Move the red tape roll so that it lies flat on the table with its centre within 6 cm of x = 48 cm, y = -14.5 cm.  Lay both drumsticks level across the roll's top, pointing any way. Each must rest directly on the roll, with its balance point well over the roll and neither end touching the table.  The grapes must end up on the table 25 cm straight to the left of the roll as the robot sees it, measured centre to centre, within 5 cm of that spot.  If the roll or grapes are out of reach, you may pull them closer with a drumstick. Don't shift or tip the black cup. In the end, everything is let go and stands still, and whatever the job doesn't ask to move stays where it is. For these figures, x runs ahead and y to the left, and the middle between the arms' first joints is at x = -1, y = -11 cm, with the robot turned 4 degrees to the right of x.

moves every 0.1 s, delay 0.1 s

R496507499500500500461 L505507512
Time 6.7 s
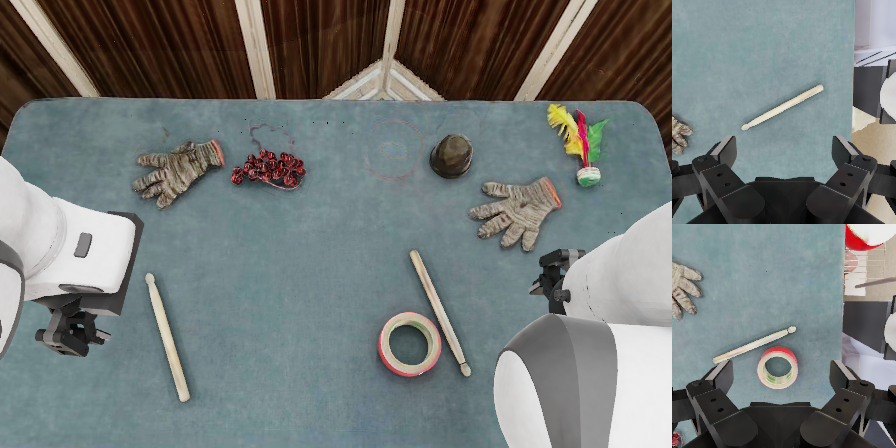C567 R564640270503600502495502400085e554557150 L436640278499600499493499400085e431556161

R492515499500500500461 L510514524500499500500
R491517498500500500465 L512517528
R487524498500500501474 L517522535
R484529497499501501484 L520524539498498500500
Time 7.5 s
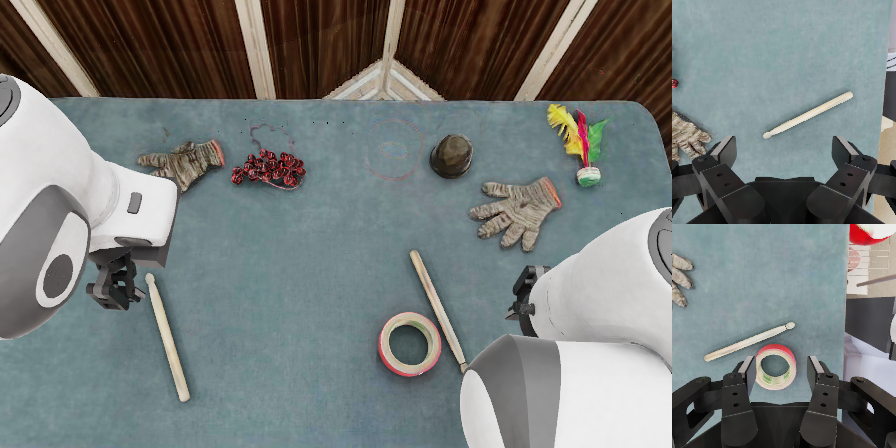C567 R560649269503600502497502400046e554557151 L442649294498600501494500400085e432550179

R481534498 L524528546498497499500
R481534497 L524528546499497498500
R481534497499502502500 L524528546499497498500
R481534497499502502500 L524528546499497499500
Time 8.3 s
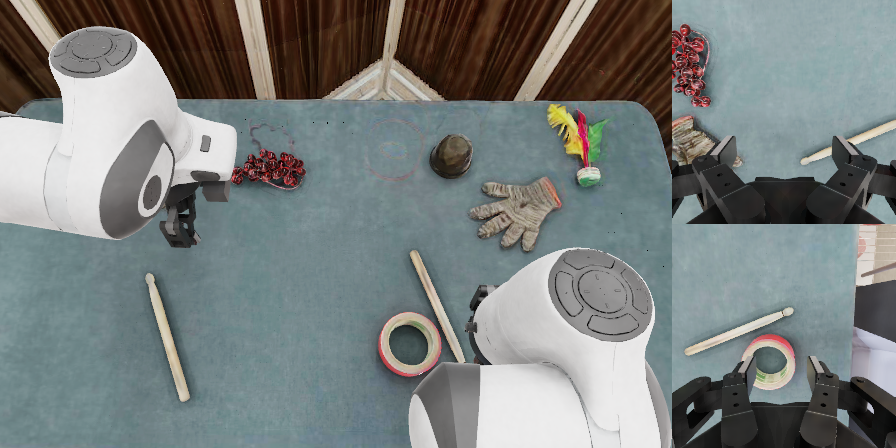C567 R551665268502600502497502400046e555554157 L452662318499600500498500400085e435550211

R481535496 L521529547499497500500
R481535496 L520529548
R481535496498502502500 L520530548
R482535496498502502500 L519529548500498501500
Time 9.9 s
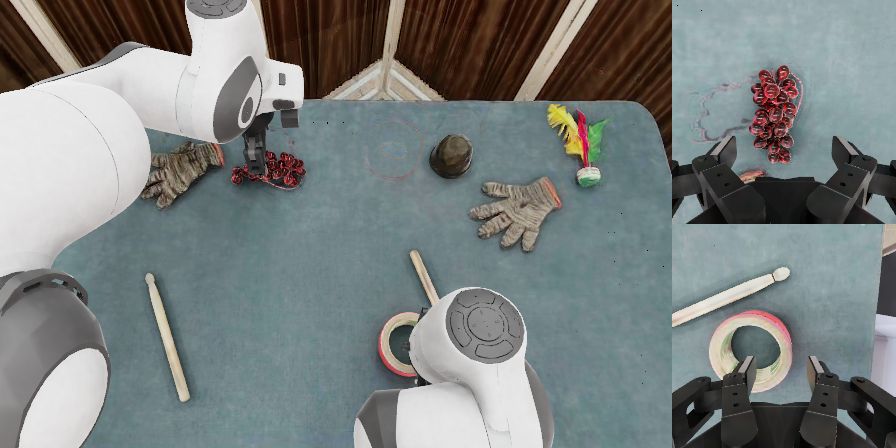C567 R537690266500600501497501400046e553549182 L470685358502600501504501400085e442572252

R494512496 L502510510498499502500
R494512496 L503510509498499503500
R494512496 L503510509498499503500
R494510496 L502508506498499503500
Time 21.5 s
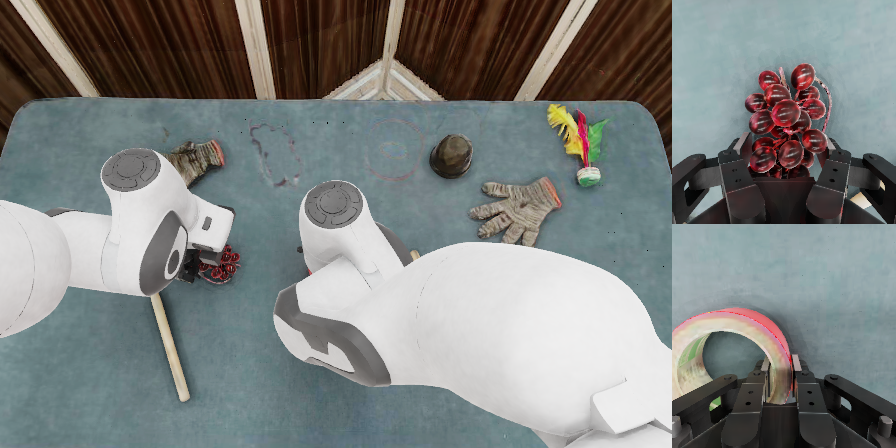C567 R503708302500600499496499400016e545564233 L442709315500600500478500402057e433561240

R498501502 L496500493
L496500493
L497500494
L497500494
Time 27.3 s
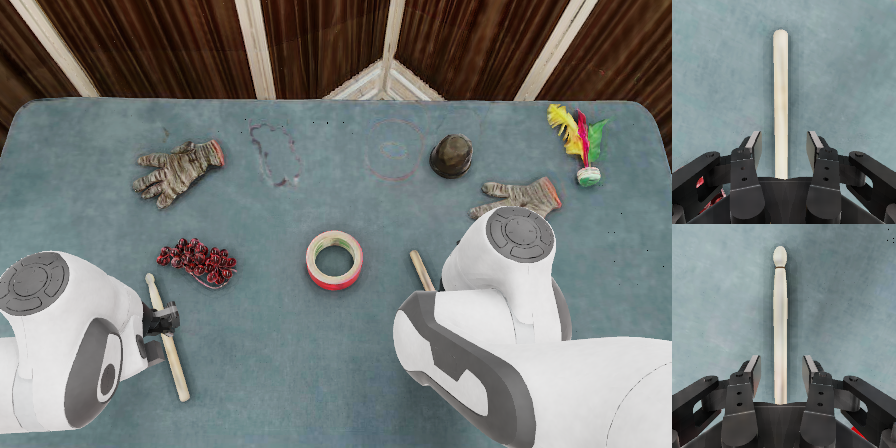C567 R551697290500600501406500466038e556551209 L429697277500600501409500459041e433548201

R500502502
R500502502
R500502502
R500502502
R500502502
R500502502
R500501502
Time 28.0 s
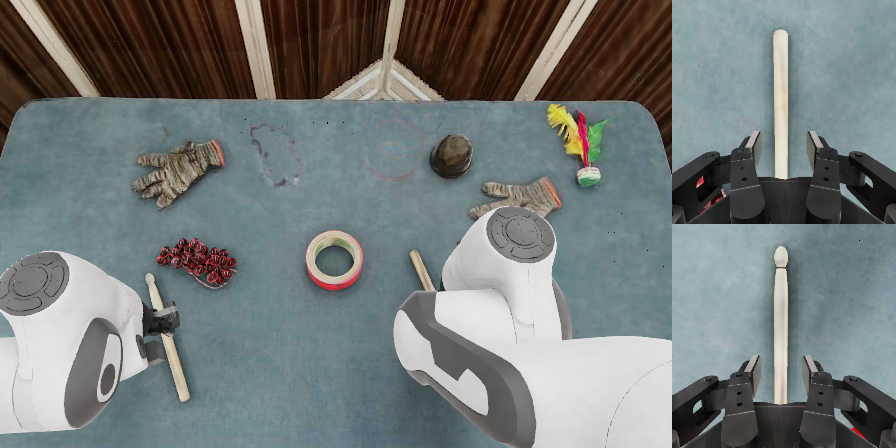C567 R551697290500600501406500465038e556552210 L429697277500600501409500459041e433548201

R500500502
hold
hold
hold
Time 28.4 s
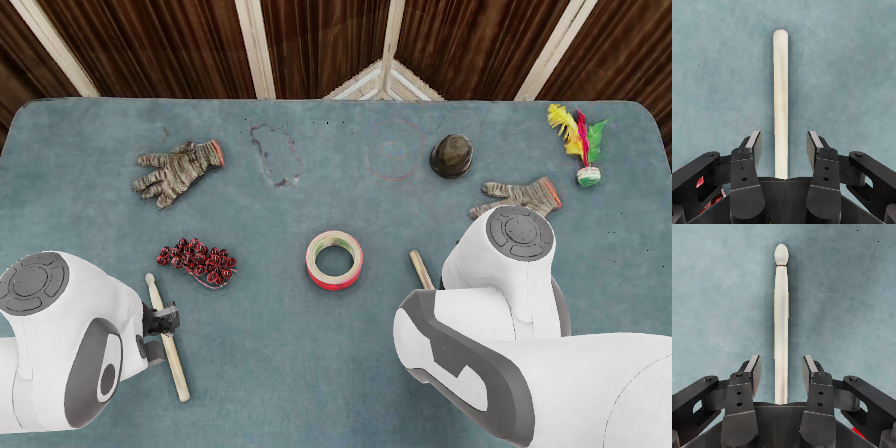C567 R551697291500600501406500465038e556552210 L429697277500600501409500459041e433548201

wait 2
R498513505 L501514501
R497525511 L502527502
R497535511 L502537501
R497542509 L502542499
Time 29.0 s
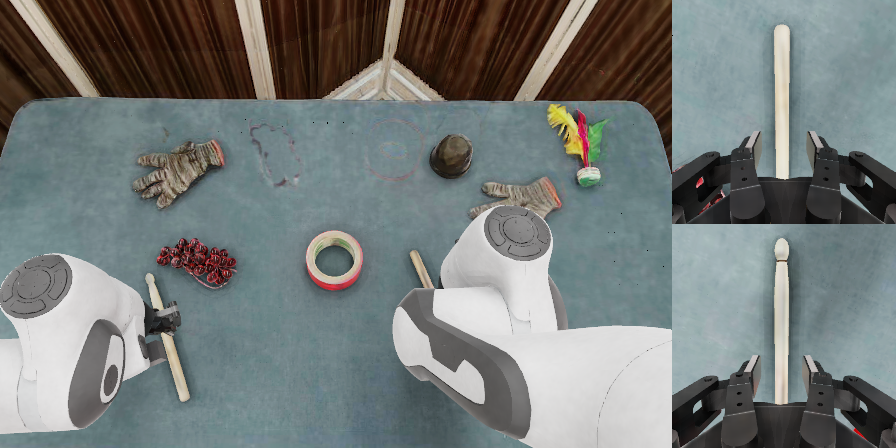C567 R551700292499600501406500465038e556553214 L429700277500600502409501459041e432549205

R498537506 L502536499
R499529505 L501529501
R500517505 L501517504
R501507505 L501509506
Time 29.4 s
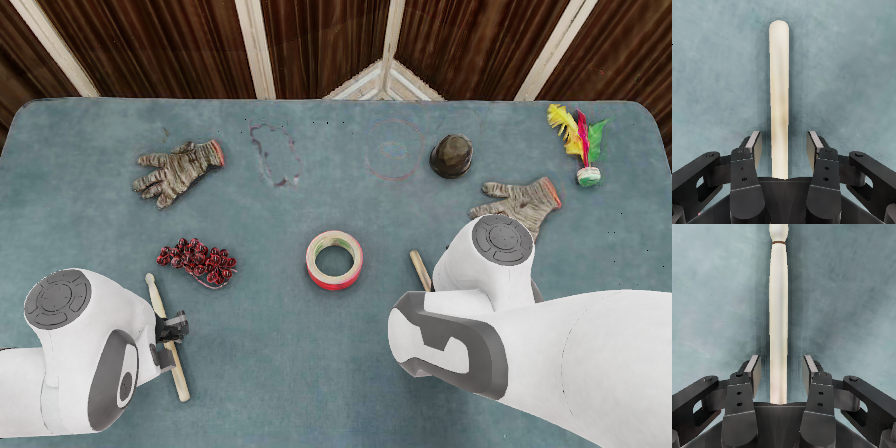C567 R550710293498600500406498465038e556557224 L429710276500600501409500459041e432551218

R502501504 L501503506
R502499503 L501501505
R502498502 L501500504
R502499501 L501500503
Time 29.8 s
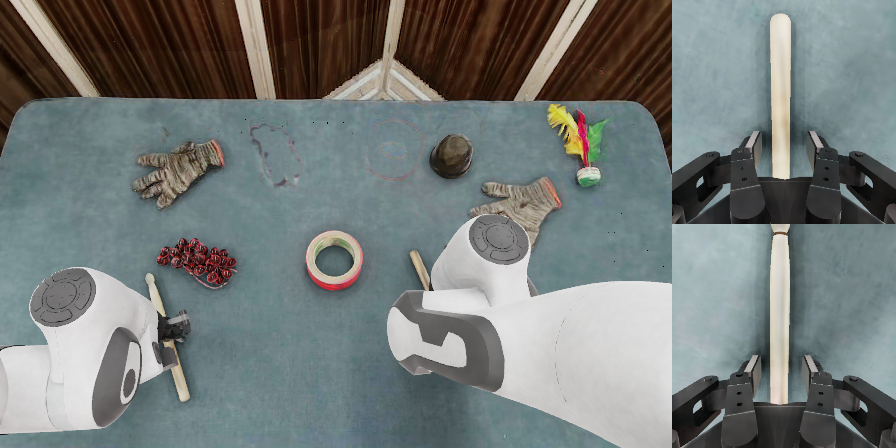C567 R550711294499600500407499464038e557558226 L429711277500600500409500459041e431552222

R501499500500501499462 L501501502499500500460
R499500499500501499462 L500501501499500500460
R498500499500501500466 L500501500499500500462
R498500499500500500476 L500501499499500500471
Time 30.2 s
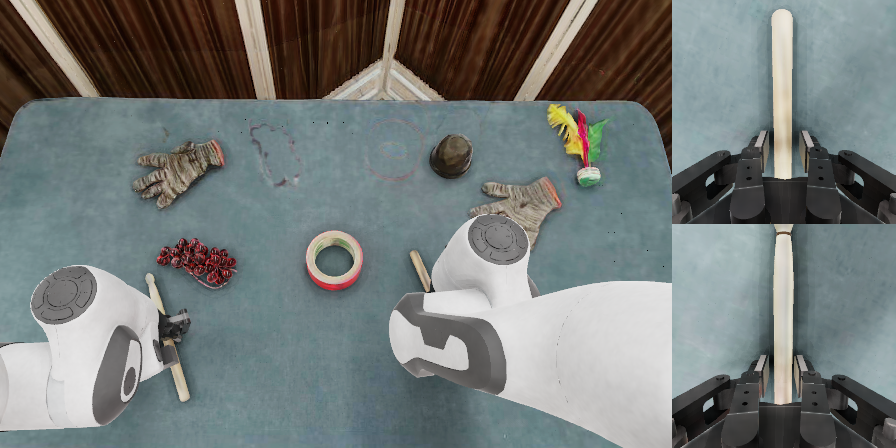C567 R551711294500600500406500465020e556558226 L429711277500600501408500460024e431553222

R499500499500500500484 L500500499499499500480
R500500499500500500485 L500498498499499500484
R501484499500500500485 L500483498499500500484
R501469499 L500468498499500500484
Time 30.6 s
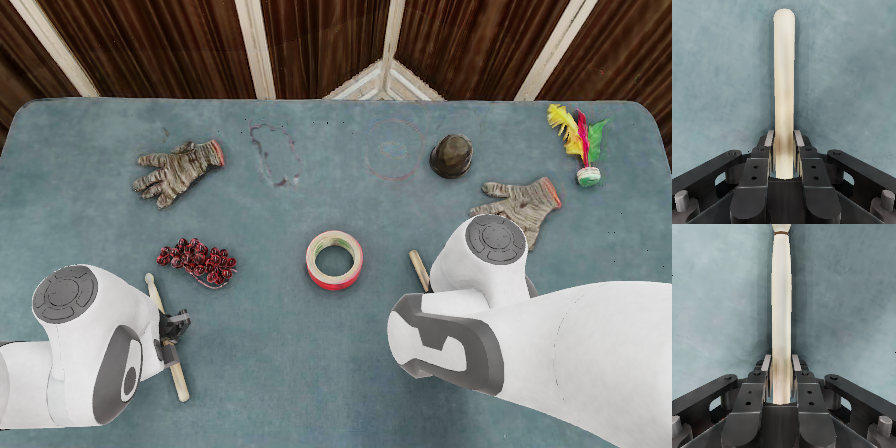C567 R550711294500600500406500465016e556558225 L429711277500600501409500459015e431552221

R501451499 L500449498
R501437497 L500434498
R500447495 L500444497
R498463493 L501460494
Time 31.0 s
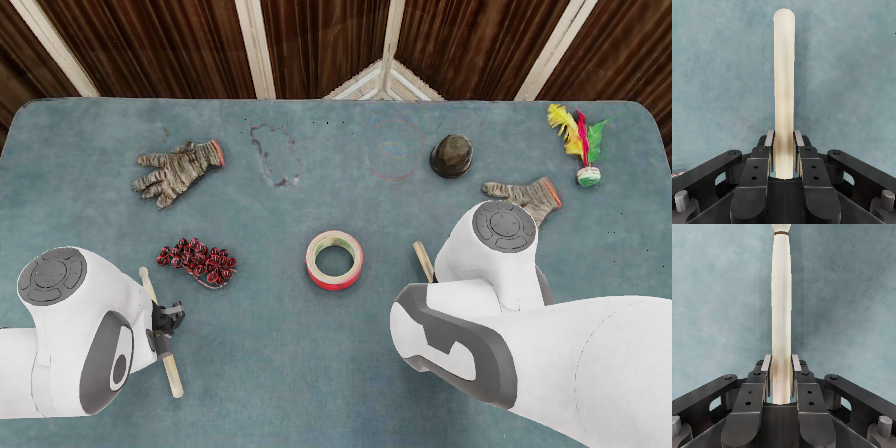C567 R551701296501600501406501466016e556555219 L429702279500600499409499459015e432550211

R497481491 L501478491
R496494488497499502490 L502491487
R496499488497499502490 L502496487
R498498491 L502497489
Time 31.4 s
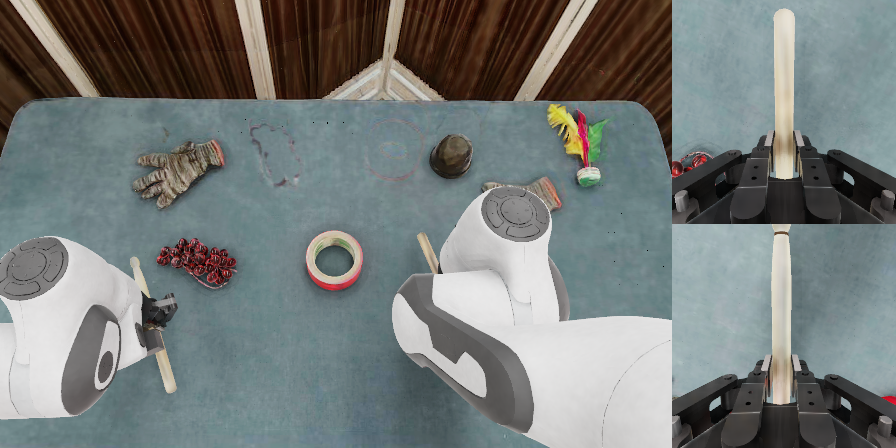C567 R551695296501600501406501467016e556552212 L429695279499600500409500459015e433548200

R500496495 L502496492
R502495498 L502495495
R502496500 L502496498
R502498500 L502497499
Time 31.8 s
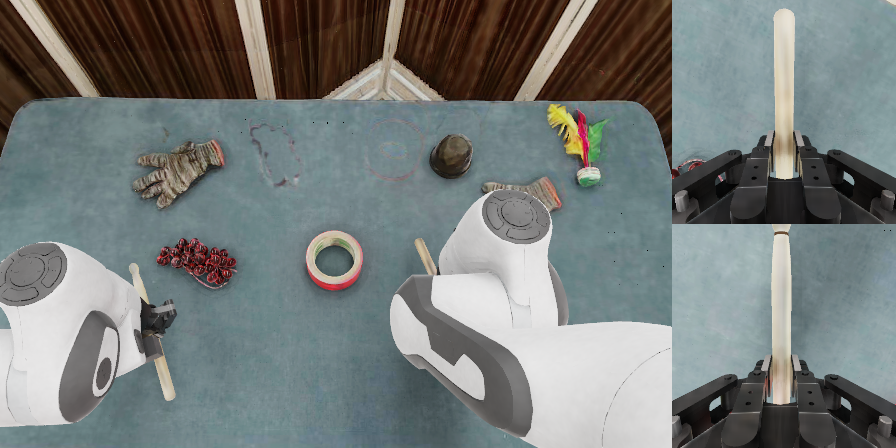C567 R550695294499600500406499466016e556552211 L429694277499600499409499459015e433548198

hold
hold
hold
L500502501
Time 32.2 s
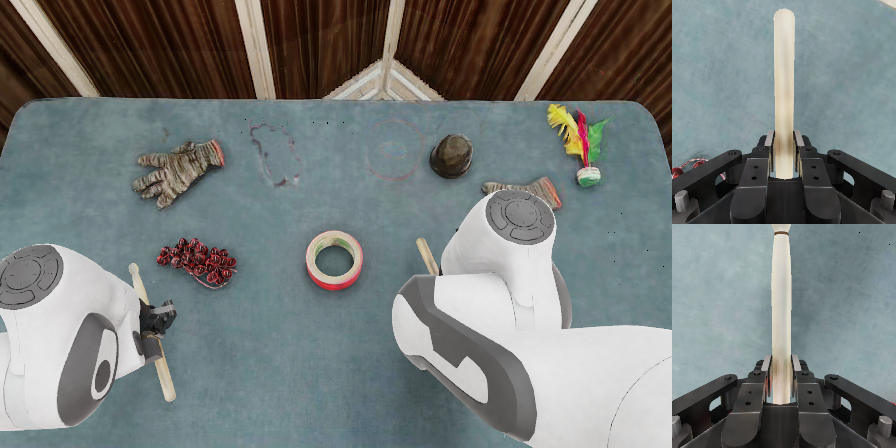C567 R550694293500600500406500466016e556552210 L429694277500600500409500459015e433548196

L500502501
L500502501
L500502501
L500502501
L500502501
L500502501
L500502501
L500501502
L500501502
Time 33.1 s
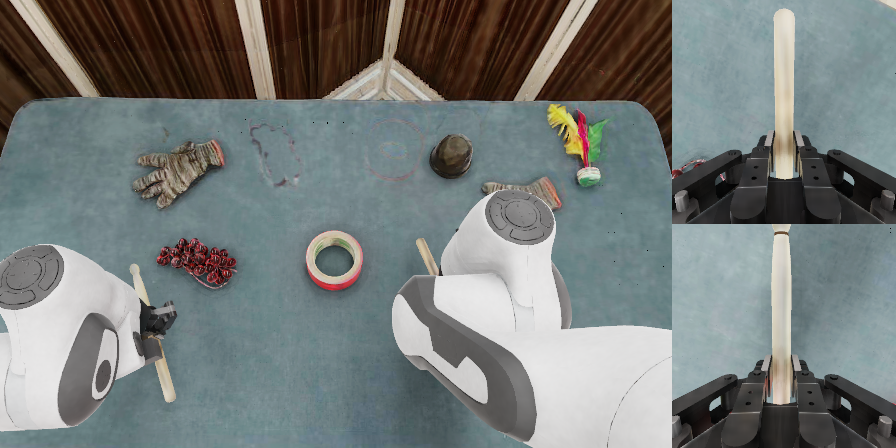C567 R550694293500600500406500466016e556552210 L429694277500600500409500459015e433548196

L500500503
L499500503
L499499503
L499499502
L499500502
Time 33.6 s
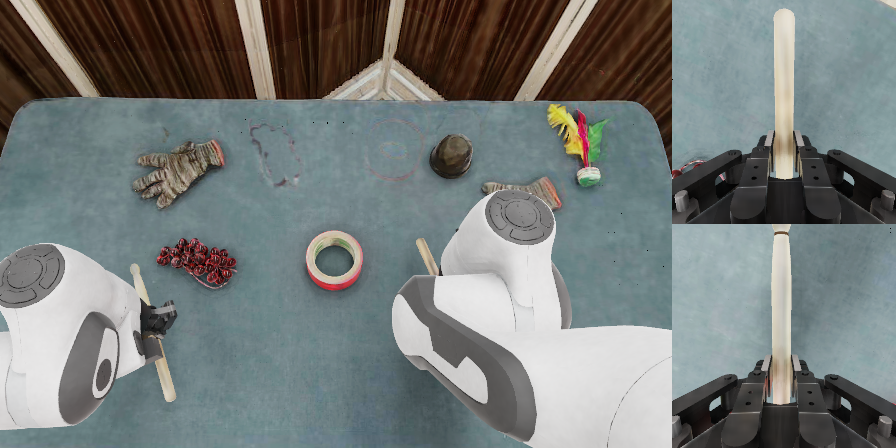C567 R550694293500600500406500466016e556552210 L429694277500600500409500459015e433548197

L499500501
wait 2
R500500502
R500500502
R486498509
R473496516
R468496519
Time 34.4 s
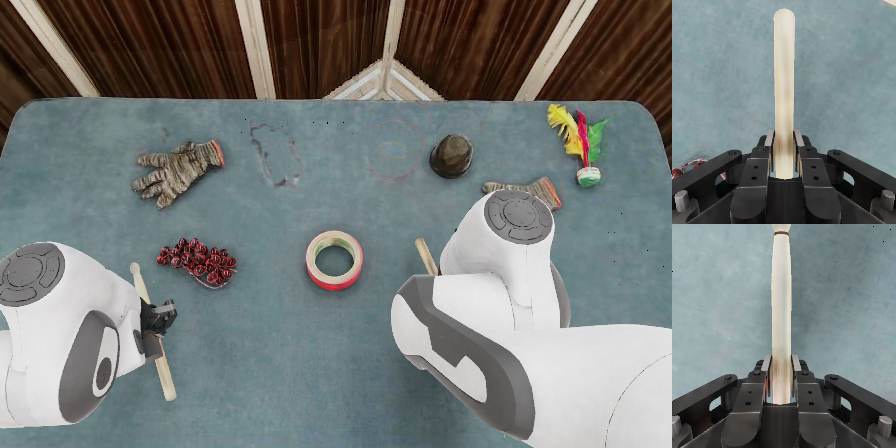C567 R549694294499600500406500465016e556552210 L429694277500600500409500459015e433548197

R461496521
R459496522
R457496522
R469497517
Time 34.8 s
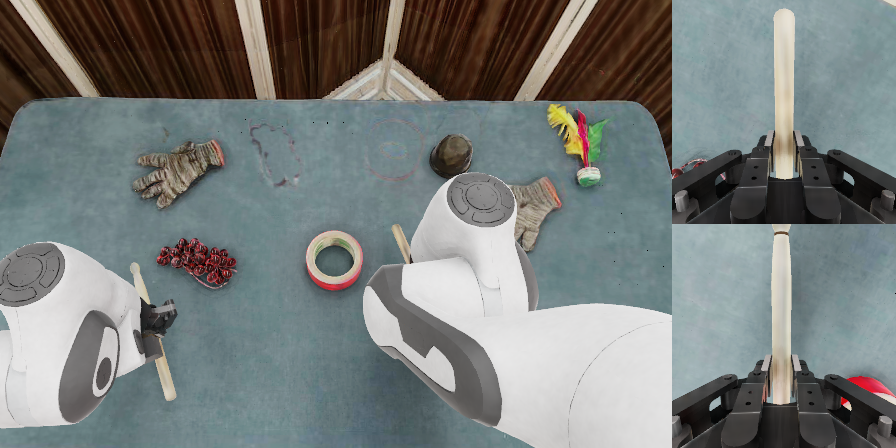C567 R538693300498600502406499465016e554553213 L429694277500600500409500459015e433548197

R469497518
R468497519498500498490
R464496522498500498490
R471497517498500497490
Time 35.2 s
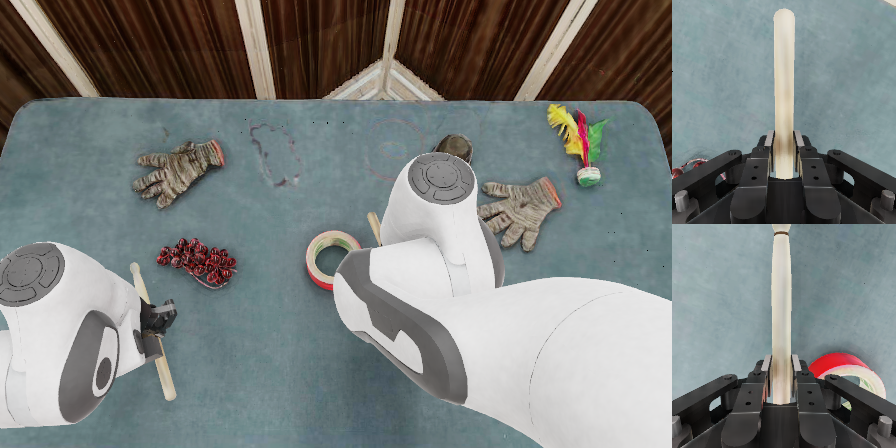C567 R527691305497600502406498465016e552554218 L429694277500600500409500459015e433548197

R470498518498500497490
R468499520498500497490
R464499523498500497490
R472500518498500497490
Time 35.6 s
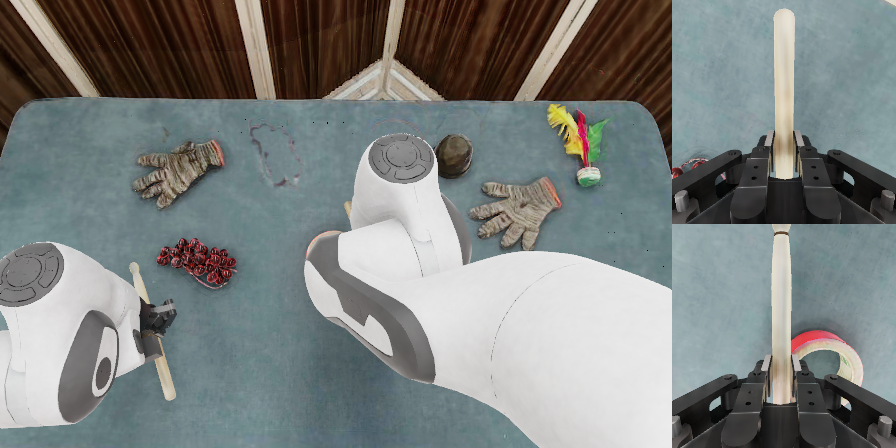C567 R517691310497600501406498465016e549557222 L429694277500600500409500459015e433548197

R477513516499501497490
R482526513499501497490
R489525510499501497490
R494524509
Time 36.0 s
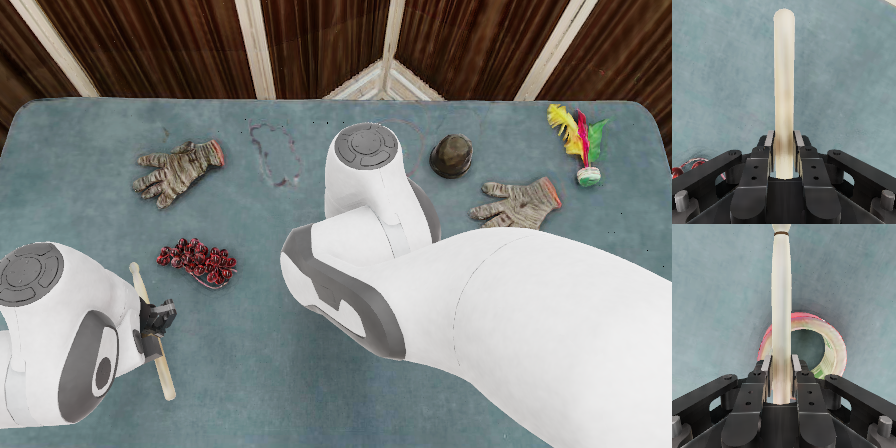C567 R510693314498600500406498465016e547560227 L429694277500600500409500459015e433548197

R498520509
R500512508
R501505507
R501500507502500498490
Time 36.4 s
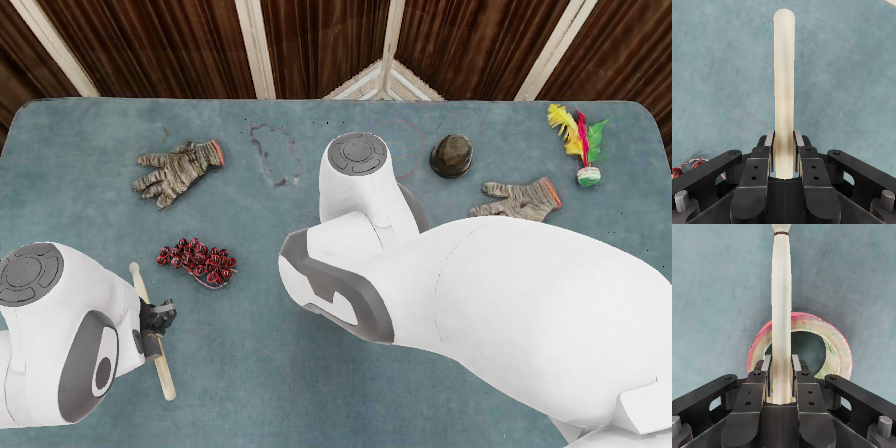C567 R508701314498600498406497465016e546563233 L429694277500600500409500459015e433548197

R502499506
R502499505502500498514 L512494505
R501499504502500498509 L524487511
R500499503501500498509 L526486512
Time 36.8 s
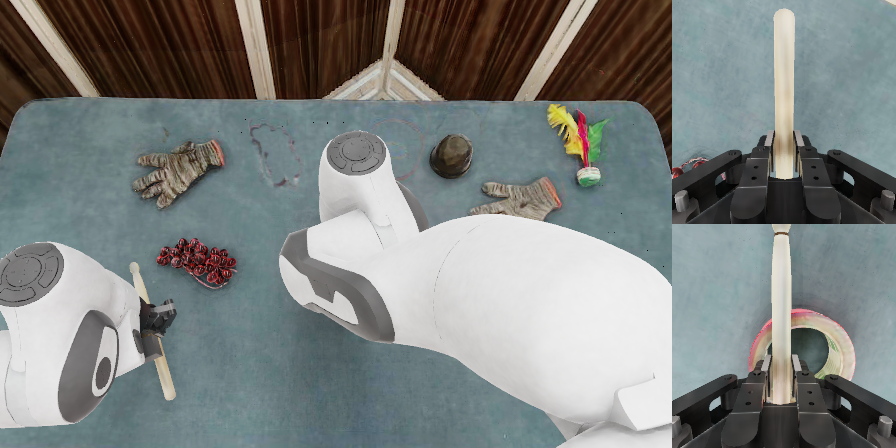C567 R508701315499600499406499465020e545564233 L430694278500600500408500460015e433548197

L536485515500500500490
L542486516
L543487515
R502491499 L546490517497499500490
